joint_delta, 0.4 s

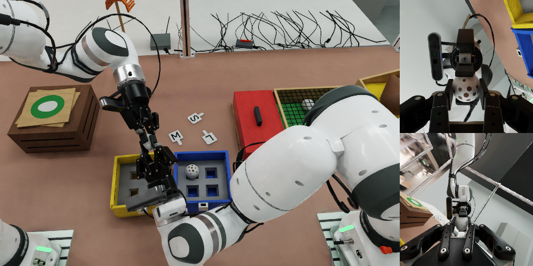R joints 86 40 8 -111 -115 74 109, 226 127 279, 89 27 36, 1 -81 59, 37. L joints -19 19 -14 -112 -45 78 -89, 233 126 281, -90 -28 -33, 43 -53 -73, 37. Camera -195 7 869, 60 -4 -80, -7 -100 0

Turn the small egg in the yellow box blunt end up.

R500500500500501500500514 L500501500501502498501499
